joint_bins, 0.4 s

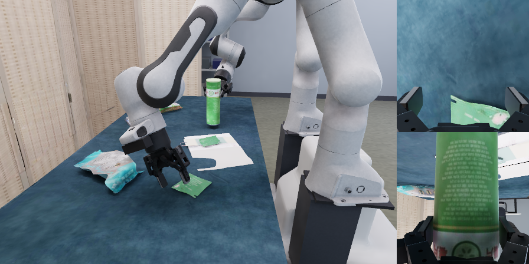R joints -6 7 -20 -147 69 102 -19, 408 -221 161, 20 90 -39, -98 22 0, 62. L joints -16 27 26 -121 3 123 -102, 457 376 53, -42 17 -89, 81 -38 -46, 85. Camera 296 1005 469, 14 -92 -38, -99 -15 0

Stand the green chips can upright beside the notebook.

128 136 128 130 130 126 123 127 128 128 128 128 128 128 128 254
